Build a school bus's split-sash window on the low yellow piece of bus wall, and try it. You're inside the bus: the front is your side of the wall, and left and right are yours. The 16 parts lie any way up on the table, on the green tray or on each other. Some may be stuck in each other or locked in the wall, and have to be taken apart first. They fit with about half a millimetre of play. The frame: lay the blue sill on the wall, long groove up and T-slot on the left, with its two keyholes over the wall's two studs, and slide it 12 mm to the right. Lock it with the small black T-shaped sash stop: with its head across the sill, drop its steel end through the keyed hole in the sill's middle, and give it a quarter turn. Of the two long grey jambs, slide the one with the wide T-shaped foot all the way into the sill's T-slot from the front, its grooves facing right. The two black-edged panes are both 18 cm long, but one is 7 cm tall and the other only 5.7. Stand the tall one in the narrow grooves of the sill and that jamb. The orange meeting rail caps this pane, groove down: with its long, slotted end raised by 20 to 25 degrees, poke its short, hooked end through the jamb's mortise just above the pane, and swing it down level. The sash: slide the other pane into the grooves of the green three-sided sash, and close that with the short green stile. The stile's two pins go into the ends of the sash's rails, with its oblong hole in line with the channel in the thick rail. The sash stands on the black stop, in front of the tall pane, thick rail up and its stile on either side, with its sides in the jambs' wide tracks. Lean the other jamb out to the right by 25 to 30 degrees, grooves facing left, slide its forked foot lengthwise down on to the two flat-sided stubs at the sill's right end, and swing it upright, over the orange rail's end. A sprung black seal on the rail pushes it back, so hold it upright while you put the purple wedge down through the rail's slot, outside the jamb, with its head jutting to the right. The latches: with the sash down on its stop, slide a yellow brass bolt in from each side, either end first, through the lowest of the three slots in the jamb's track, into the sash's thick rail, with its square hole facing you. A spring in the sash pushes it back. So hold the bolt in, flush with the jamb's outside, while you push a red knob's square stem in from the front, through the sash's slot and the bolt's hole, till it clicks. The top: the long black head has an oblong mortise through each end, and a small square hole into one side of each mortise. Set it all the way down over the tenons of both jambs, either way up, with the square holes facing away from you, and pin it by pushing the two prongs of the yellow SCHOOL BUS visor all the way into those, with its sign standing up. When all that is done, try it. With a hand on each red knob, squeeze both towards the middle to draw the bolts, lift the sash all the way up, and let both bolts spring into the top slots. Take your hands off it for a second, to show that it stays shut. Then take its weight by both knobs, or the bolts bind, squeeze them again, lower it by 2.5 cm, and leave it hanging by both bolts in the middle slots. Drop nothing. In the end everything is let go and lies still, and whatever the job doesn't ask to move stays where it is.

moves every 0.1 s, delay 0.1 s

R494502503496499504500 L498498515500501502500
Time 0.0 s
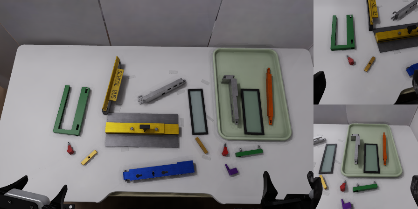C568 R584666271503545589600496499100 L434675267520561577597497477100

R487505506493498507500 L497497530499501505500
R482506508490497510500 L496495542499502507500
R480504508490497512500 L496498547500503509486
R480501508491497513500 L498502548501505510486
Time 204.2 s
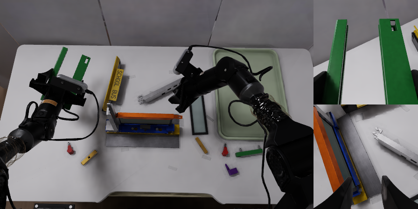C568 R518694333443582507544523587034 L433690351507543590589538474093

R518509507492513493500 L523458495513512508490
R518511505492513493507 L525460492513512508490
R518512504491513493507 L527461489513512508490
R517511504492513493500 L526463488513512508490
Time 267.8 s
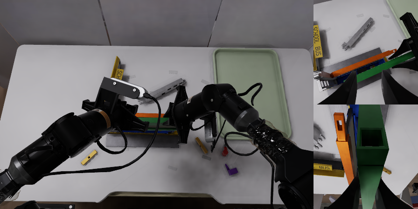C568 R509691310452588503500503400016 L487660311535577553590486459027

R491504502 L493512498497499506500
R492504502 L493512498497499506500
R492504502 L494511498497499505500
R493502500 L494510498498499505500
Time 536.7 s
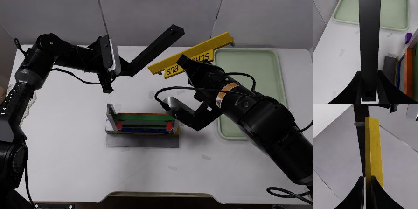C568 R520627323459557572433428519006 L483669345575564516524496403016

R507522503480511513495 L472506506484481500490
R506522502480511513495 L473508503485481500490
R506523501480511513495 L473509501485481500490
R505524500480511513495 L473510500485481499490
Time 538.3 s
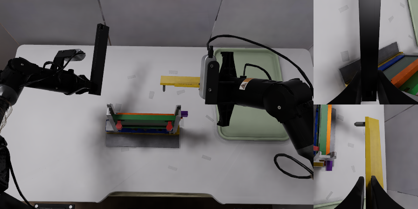C568 R532651322449574544505452587006 L454692338562576519578442476016

R503525497480513515495 L479528489487481499490
R504524498481513515495 L480532487487481499490
R503524498482513514495 L481535487487481499490
R501519499486510510495 L486526492491486499490
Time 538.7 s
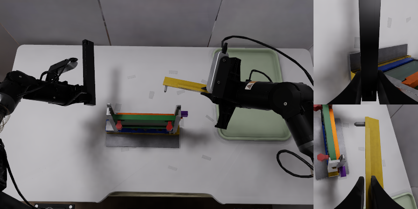C568 R534656321444573539523468592006 L449701333559578518580440498016

R501517499488509509495 L489528493493489500490
R502516500489509509495 L490533492493490500490
R503517501488510510495 L489538490493489500490
R505519502487512512495 L490539491494491501490
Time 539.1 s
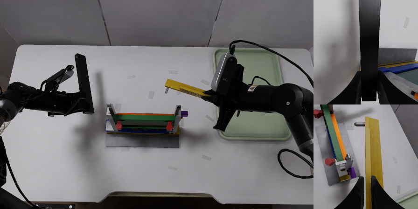C568 R535661319440571536535483592006 L446712328558580517578440517016

R506521502486514513495 L491538493497494502490
R507524502485516514495 L494525497499497502490
R507526502484517515495 L496513500
R507527502486517514495 L497504501
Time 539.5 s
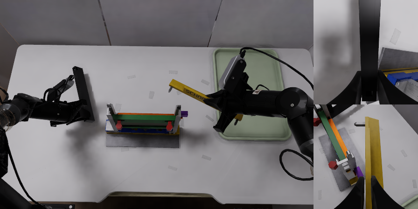C568 R538667319436568536551502586006 L444721326556581517578442524016

R507527502487515512495 L497502501
R506524502489512510495 L497502501
R504517502492508507495 L497502501
R503515501494506505495 L497502501
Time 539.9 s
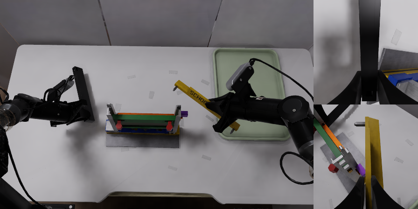C568 R540673319434565538561517577006 L444721326556581517578442523016

R502515501496504503495 L498502501
R502516500496503502495 L499502500
R501517500496503502495
R501516500496503502495
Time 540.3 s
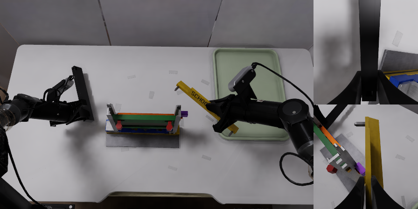C568 R540676318434564539564520574006 L443722327555582518578442523016

R502516500497503502495
R502515500497502502495
R501512500497501501495
R500509500
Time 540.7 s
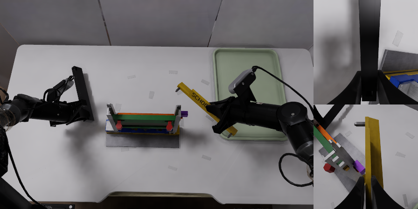C568 R541678318434564540565522573006 L443722326555582518578442523016

R500508500
R500507500
R500507500
R500507500
R500507499
R500507499
R500507500
R500507500
R500507499
R500507499
R500507499
R500507500
R500507500
R500506500
R500505500
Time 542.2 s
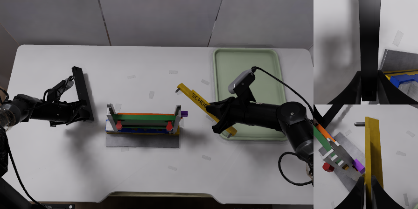C568 R541679318434564539565523573006 L443722326555582518578442523016

R500504499
R500503499
R500502500
hold
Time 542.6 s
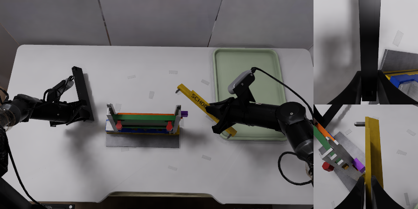C568 R541680318434564539565524572006 L443722326555582518578442523016

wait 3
L499503500
L499507500
L500509500
L500510500
L501507500
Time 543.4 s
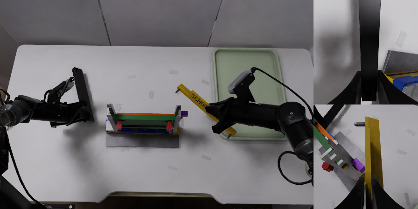C568 R541680318434564539565524572006 L443724326555582517578442523016

L501506501
L501507501
L501506500
L500506500
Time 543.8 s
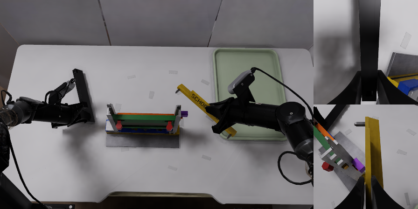C568 R541680318434564539565524572006 L443727326555582518578442524016

L500505500
L501503500
hold
hold
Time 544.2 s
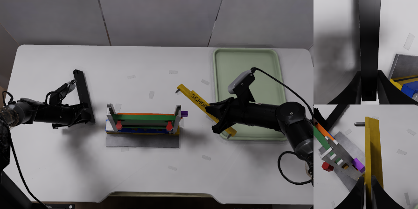C568 R541680318434564539565524572006 L443728326555582518578442524016

hold
L500500499500500500534
L500500499500500500534
L500501499500500500526
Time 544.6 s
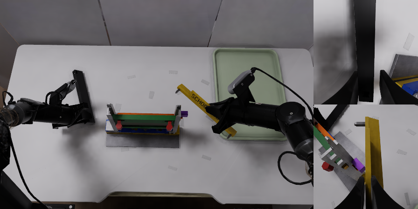C568 R541680318434564539565524572006 L443728327555581518578442523042

L500501499500500500507
hold
hold
hold
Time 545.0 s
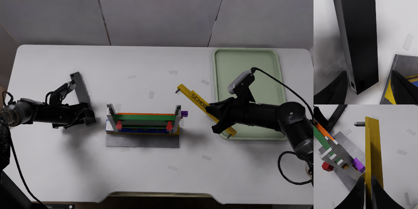C568 R541680318434564539565524572006 L443728327555581519578442522049

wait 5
L495492498
L489484496
L485471502503499503500
L485462508507499506500
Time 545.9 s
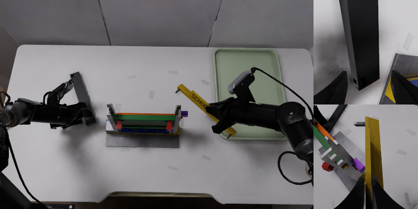C568 R541680318434564539565524572006 L440725326554582520578443524049

L495469517512497510500
L504479525515496513500
L512490528516494515500
L515495527515492515500
